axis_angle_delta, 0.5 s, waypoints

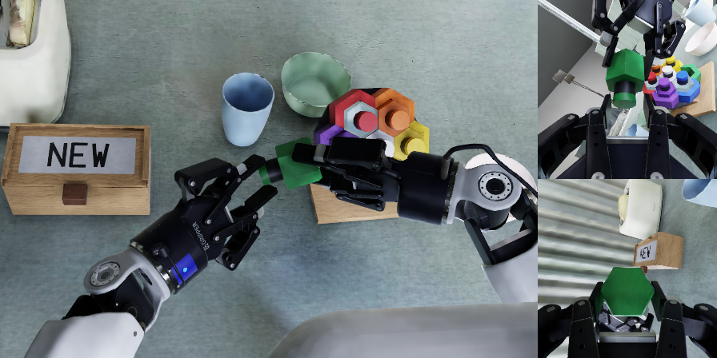R 389 9 223, 42 88 -25, 11 -31 -94, 53. L 383 59 203, 64 -77 5, -39 -37 -84, 42. Camera -24 178 845, 53 -17 -83, -11 -99 13

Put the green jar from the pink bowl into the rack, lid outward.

right position: 0.0 -0.1 -0.1; rotation: -0.76 0.27 -0.59 0.2; gripper: 1.2
left position: 0.1 -0.5 0.4; gripper: 0.0
